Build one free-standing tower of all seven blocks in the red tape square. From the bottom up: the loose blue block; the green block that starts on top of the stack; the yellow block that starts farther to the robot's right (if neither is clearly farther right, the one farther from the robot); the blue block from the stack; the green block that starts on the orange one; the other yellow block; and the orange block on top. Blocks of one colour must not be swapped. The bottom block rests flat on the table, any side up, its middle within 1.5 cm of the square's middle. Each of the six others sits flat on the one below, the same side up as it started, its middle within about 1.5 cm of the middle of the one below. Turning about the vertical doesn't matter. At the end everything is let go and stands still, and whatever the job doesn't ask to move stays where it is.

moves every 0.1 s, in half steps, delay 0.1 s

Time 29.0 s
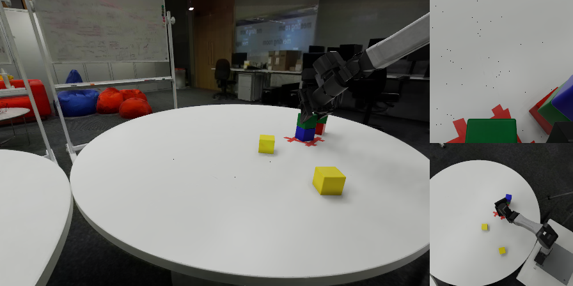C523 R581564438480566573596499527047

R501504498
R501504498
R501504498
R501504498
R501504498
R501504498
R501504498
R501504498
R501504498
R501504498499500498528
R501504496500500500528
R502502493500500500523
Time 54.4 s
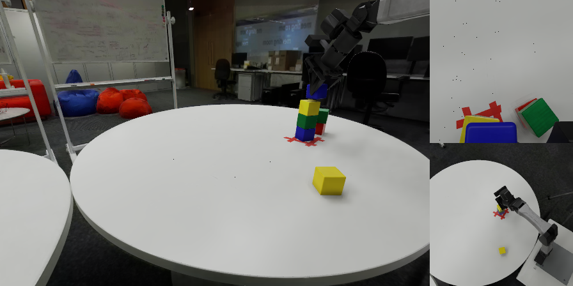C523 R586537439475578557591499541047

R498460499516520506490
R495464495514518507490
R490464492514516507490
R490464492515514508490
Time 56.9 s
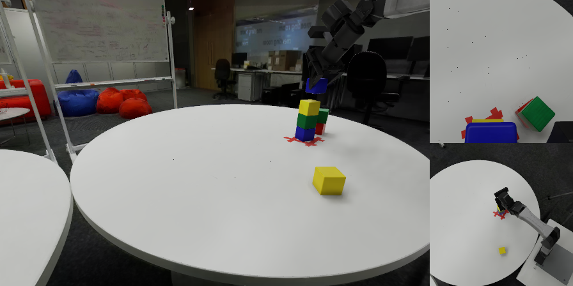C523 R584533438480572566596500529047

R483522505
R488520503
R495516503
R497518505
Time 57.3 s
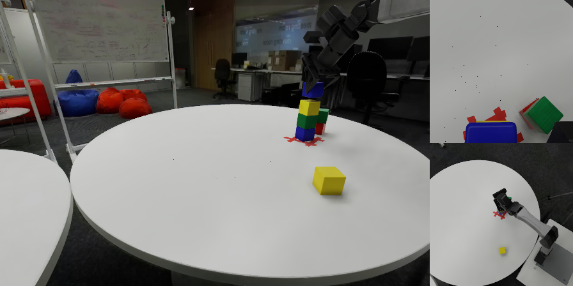C523 R582536438480573565595499530047

R497514505
R497512505
R497512505
R497510505
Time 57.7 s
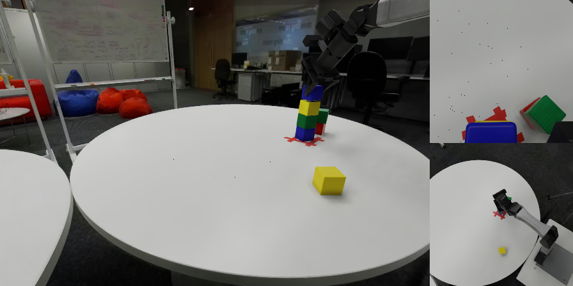C523 R582539438481573565596499530047

R499506502
hold
hold
hold
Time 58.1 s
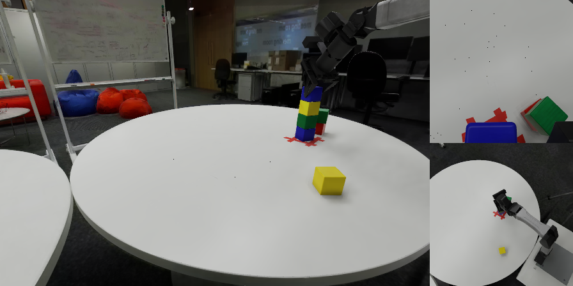C523 R581539439480573566596499529047

hold
R501502498500502500528
R501502498499502498528
R502500493498500499522
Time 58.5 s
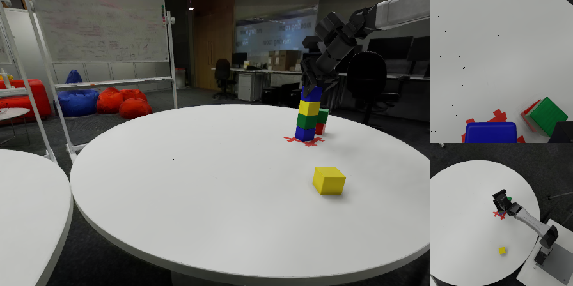C523 R582540439481572566596499529062

R501496489
R507492473
R513488457
R522478436
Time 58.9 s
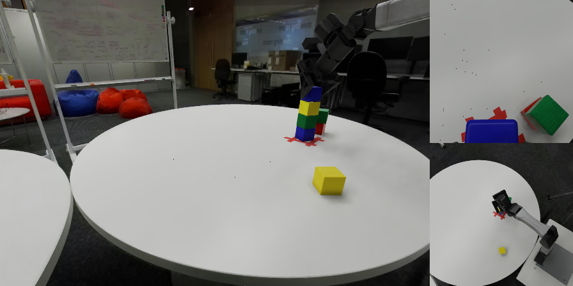C523 R582541437481573565596499529074

R525460425505498503500
R542458433510490506500
R556466448514482507500
R568482476519468509500
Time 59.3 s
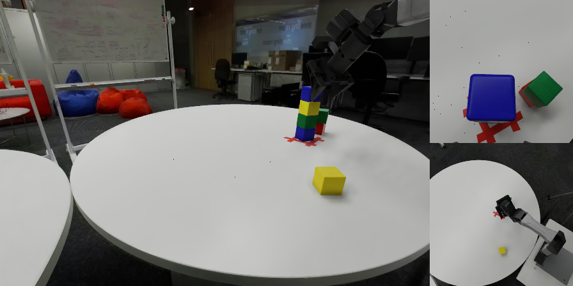C523 R587540425480574565595499531074

R576494498522460511500
R569500519524452512500
R554498531526444514500
R536496540529438517500
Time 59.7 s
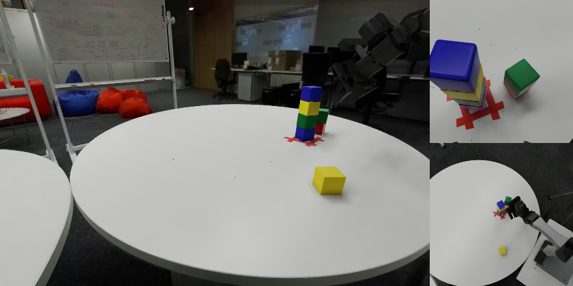C523 R602543423470570565591500541074

R528496544530436519500
R524496550530434519500
R520502553528434519500
R504504538523448515500
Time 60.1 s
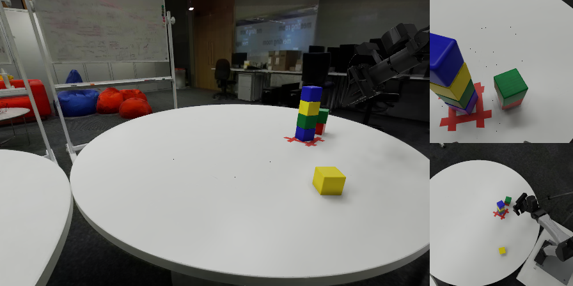C523 R612546430450560563580503560074

R501502533518454514500
R499488533520458513500
R504486538520460513500
R515486540520468511500
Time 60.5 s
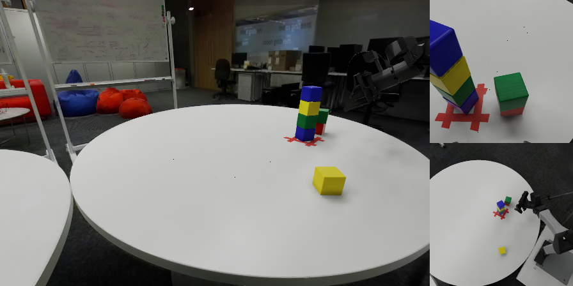C523 R614551435436554554567505574074

R510480528517476510500
R502478524517478508500
R502478522514480507500
R505480526512482507500
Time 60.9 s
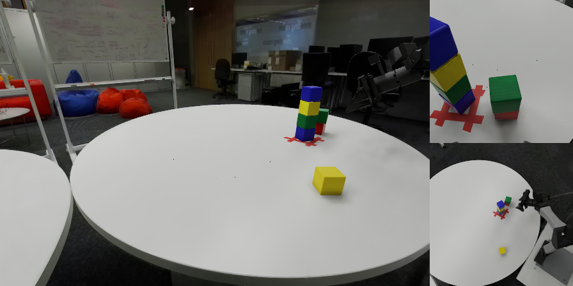C523 R617552438429549550560505580074

R510486522510486506500
R511490518508486506500
R510492516506488507500
R507490512505488505500
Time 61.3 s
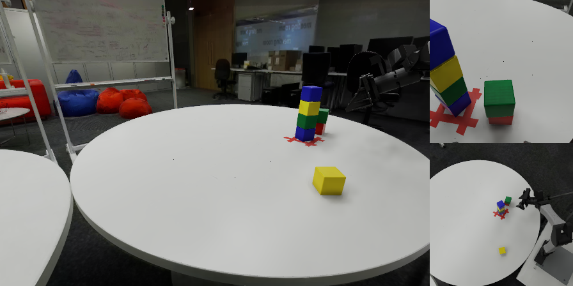C523 R618552441426546549556502583074

R506490509503490505500
R501486504503492503500
R501486504503494503500
R501488504501494504500
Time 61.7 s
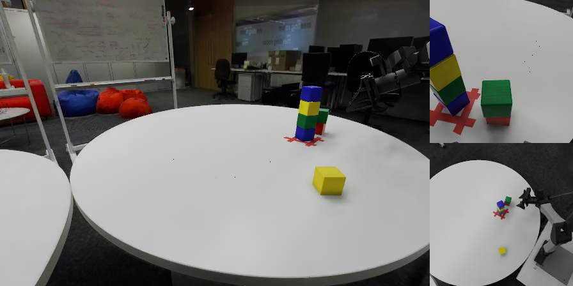C523 R619552442425545548554502584074

R501488504501494504500
R501488504
R500494500
hold
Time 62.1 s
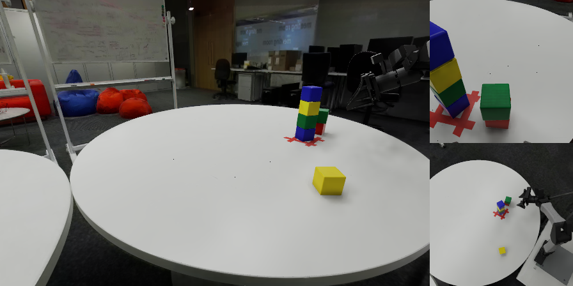C523 R619550443423544547553502585074

hold
hold
hold
hold
